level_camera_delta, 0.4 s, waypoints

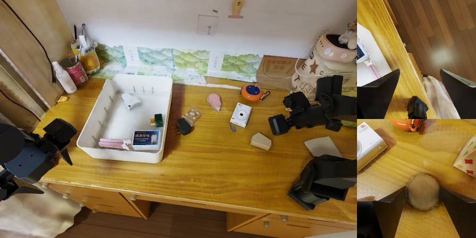R 376 551 390, -16 87 47, 95 1 30, 52. L -275 403 142, 22 97 -14, -53 0 -85, 70. Camera 566, 0 81 59, 100 0 0

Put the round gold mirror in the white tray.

R498492500500500500460 L500500500500500500501
